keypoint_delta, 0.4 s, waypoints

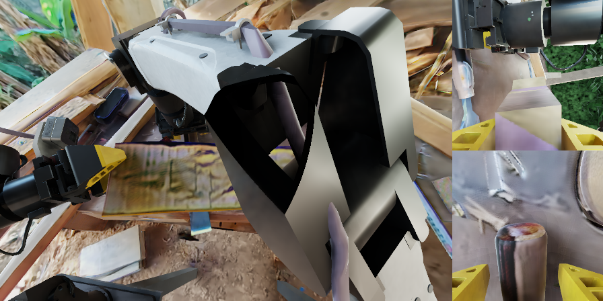R -116 371 266, -2 98 19, 99 -1 17, 52. L -189 258 134, 84 17 51, 28 -95 -15, 40. Camera 404, -5 87 49, 100 6 0

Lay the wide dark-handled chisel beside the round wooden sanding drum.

R502513496494500500502501503 L500500500489537506511462494
